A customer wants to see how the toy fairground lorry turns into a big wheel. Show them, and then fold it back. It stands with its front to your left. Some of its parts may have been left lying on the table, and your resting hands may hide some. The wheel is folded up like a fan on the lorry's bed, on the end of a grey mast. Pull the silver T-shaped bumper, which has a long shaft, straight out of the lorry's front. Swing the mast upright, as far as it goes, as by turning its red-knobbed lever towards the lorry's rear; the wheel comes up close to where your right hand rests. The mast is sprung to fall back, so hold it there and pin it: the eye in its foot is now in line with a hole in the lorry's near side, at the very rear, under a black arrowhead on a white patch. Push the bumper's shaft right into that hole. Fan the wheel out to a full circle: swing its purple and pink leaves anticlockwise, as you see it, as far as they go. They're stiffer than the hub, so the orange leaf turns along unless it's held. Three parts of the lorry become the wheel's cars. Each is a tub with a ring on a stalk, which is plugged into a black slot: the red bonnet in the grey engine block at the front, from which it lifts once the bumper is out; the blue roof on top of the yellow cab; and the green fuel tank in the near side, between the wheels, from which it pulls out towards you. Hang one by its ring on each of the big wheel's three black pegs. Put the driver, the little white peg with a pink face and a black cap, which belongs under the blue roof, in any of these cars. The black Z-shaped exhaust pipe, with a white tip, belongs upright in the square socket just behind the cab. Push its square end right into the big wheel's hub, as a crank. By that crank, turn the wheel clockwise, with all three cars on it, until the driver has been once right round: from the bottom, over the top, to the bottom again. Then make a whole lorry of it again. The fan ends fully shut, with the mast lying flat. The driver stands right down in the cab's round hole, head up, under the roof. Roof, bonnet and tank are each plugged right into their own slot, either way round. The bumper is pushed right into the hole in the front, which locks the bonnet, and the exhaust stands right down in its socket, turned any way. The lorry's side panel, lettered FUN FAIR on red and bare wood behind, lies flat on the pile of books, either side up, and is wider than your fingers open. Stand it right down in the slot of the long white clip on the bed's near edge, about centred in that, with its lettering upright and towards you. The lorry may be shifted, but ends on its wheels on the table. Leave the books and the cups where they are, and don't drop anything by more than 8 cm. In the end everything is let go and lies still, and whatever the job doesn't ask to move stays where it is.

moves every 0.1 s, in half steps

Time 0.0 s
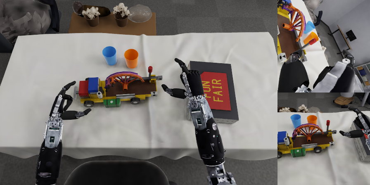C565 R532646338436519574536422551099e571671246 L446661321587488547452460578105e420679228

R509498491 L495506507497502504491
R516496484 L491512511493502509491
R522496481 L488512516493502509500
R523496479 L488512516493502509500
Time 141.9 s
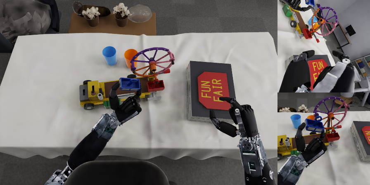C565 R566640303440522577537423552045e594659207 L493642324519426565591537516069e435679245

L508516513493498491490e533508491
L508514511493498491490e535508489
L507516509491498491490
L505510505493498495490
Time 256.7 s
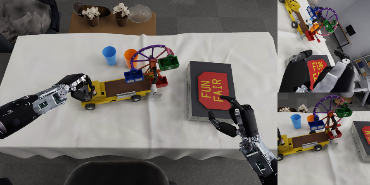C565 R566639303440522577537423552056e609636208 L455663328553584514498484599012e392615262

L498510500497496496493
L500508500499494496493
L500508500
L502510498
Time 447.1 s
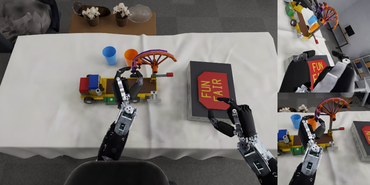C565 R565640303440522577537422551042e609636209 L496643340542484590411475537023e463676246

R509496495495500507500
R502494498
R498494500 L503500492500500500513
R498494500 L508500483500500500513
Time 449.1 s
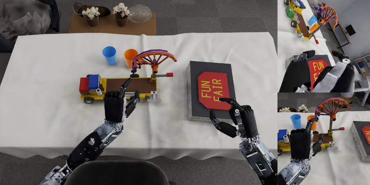C565 R566640303440522577538423552042e610635208 L497642321551498586468407516067e431676249

L512494496511502539509
L512494502513502537511e478478529
L513494506513502537509e484478528
L514494512511502537507
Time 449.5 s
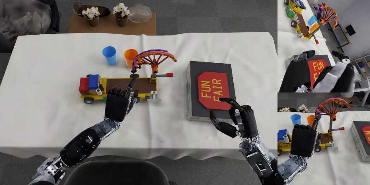C565 R566640303440522577538423552042e610635208 L499640322551504586495400507076e426672255

L512494516511500535505
L508496513509500523500
L506498511506502515500
L504500514504502518500
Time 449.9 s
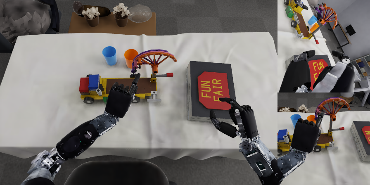C565 R566640303440522577538423552042e610635208 L499639325550506587511401501077e423667260

L504500516504500518500
L504500514504500516500
L504500512504500514500
L503500508501500508500
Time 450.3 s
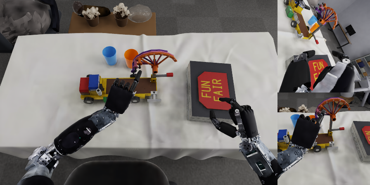C565 R566640303440522577538423552043e610635208 L499638328548508587521402497077e422664263

L503502508501500506500
Re504490501 L501504508501500508500
Re504490501 L501502508501500508500
R500504498 L501502508501500508500
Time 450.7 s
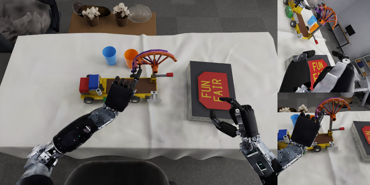C565 R566639303440522577538423551043e610634208 L499638329548508587525403496077e421662264

L501502510501500508500
L501502510501500506500
L501502508503500506500
L501502508503500508500
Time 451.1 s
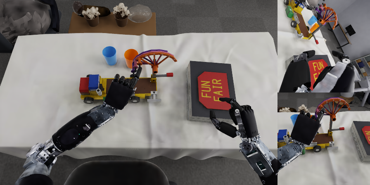C565 R566640303440522577538423552043e610634208 L499638331547508588529404494077e421661265

L501502508501500508500
L501502510501500508500
L501504510501500508500
L501504506
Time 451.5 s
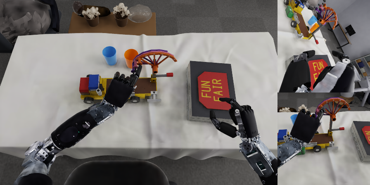C565 R566640303440522577538423552043e610634208 L498638333546509588533406492077e421660267

L502504502
L502504502
L502504502
L502502500
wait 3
L503500506500502500500
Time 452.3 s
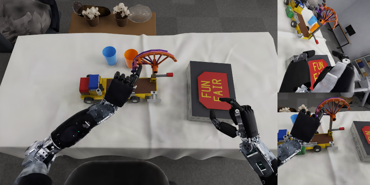C565 R566640303440522577538423552043e610634208 L498638333547510588534406493077e421659267

L506500511
L506500513500502500500
L504500512
L499498510
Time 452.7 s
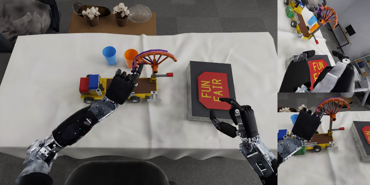C565 R566640303440522577538423552043e610634208 L499638336548510587534406492077e422659268

L499498510
L499498510
L499500510
L499498508
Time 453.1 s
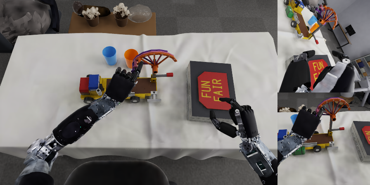C565 R566640303440522577538423552043e610634208 L499638338548510587534406492077e423658269

L499498508
L499498508
L499500510
L499500510
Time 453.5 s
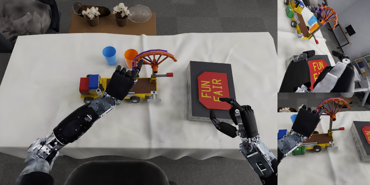C565 R566640303440522577538423552043e610634208 L499638339548510587534406492077e423658269

L499500510
L499498510
L501498506500500498493
L500498502500500498493
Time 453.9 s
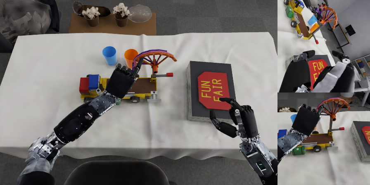C565 R566640303440522577538423552043e610634208 L499638341548510587534406492077e424658270

L500500500500500500487
L500500500500500500487
L500500500500500500487
L500500500500500500487
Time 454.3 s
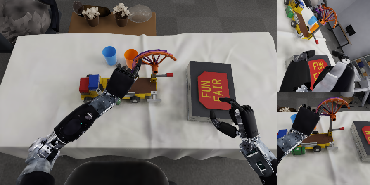C565 R566640303440522577538423552043e610634208 L499638341548510587533406492063e424658270

L500500500500500500487
L500500500500500500493
L500500500500500500493
L500500500500500500493
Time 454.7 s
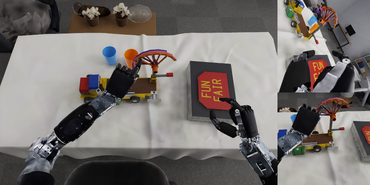C565 R566640303440522577538423552043e610634208 L499638341548510587533406492063e424657270

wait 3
L504490499500500516490
L510480501500500532490
L514476500499500538490
L514476500499500540490
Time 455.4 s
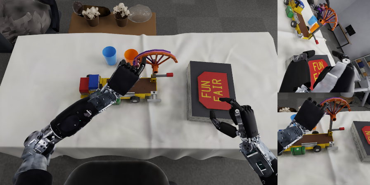C565 R566640303440522577538423552043e610634208 L501634341544521587553416493063e423651274

L508484501501502524529
L502494500503502506529
L500498500502500500515
L500500500500498500506
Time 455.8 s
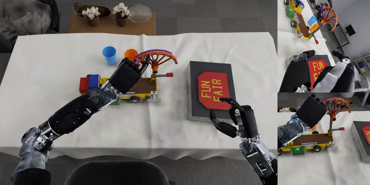C565 R566640303440522577538423552043e610634208 L502633341543524587559419493079e422648276

hold
hold
hold
L499500494
L500500488
